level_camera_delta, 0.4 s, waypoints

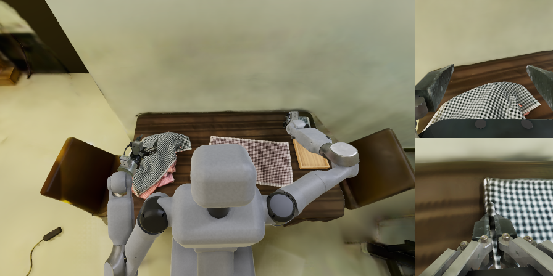R 554 1202 830, 19 75 64, 98 -20 -6, 9. L -299 980 579, 24 26 94, 97 1 -26, 88. Camera 1214, 1 86 51, 100 -1 0

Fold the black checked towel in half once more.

R560432503504500511491
